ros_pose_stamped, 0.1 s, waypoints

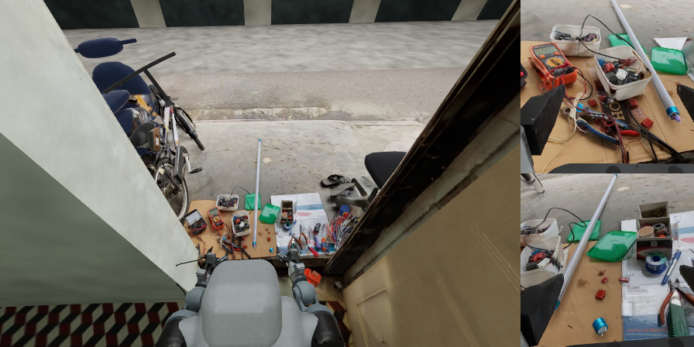R 443 -183 225, 93 16 -33, 13 -99 -11, 99. L 437 191 235, 93 -20 -30, -18 -98 9, 93. Camera -76 -37 1345, 70 -1 -71, -3 -100 -1
right_pose: {position: {x: 0.4429, y: -0.1828, z: 0.2246}, orientation: {x: -0.816, y: -0.021, z: -0.572, w: 0.082}}
right_gripper: {position: 0.0987}
left_pose: {position: {x: 0.4371, y: 0.1905, z: 0.2346}, orientation: {x: 0.804, y: -0.048, z: 0.586, w: 0.088}}
left_gripper: {position: 0.0933}

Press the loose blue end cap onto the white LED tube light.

right_pose: {position: {x: 0.4813, y: -0.1492, z: 0.1875}, orientation: {x: -0.840, y: 0.020, z: -0.531, w: 0.108}}
right_gripper: {position: 0.0800}
left_pose: {position: {x: 0.4607, y: 0.1677, z: 0.2070}, orientation: {x: 0.816, y: -0.021, z: 0.559, w: 0.144}}
left_gripper: {position: 0.0735}
